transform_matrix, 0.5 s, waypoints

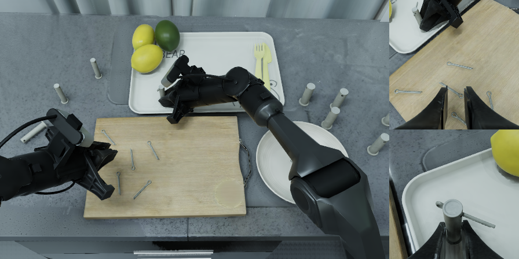R 491 97 25, 27 75 -60, 93 -36 -3, 13. L 287 179 142, 57 -47 -68, -68 -73 -6, 12. Camera 5 11 705, 51 2 -86, 3 -100 -1
right matrix: 0.241 0.932 0.270 0.491 0.555 -0.360 0.750 0.097 0.796 -0.031 -0.604 0.025; gripper: 0.013
left matrix: 0.466 -0.681 0.566 0.287 -0.492 -0.730 -0.474 0.179 0.735 -0.058 -0.675 0.142; gripper: 0.012

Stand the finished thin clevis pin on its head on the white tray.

right matrix: 0.235 0.909 0.343 0.510 0.518 -0.416 0.747 0.095 0.823 0.002 -0.569 0.032; gripper: 0.000
left matrix: 0.475 -0.697 0.537 0.277 -0.465 -0.717 -0.519 0.181 0.746 -0.003 -0.665 0.139
